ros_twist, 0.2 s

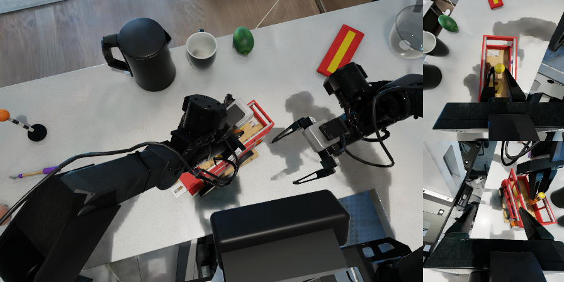R 257 -125 245, -20 79 -58, 97 25 0, 87. L 348 -40 210, 35 -63 -70, -87 -49 1, 18. Camera 169 52 816, 26 -5 -96, -18 -98 0

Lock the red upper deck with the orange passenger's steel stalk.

right_twist: {linear: {x: 0.000, y: 0.000, z: 0.000}, angular: {x: 0.00, y: 0.00, z: 0.00}}
right_gripper: {position: 0.087}
left_twist: {linear: {x: 0.000, y: 0.003, z: -0.030}, angular: {x: -0.02, y: -0.01, z: -0.01}}
left_gripper: {position: 0.000}
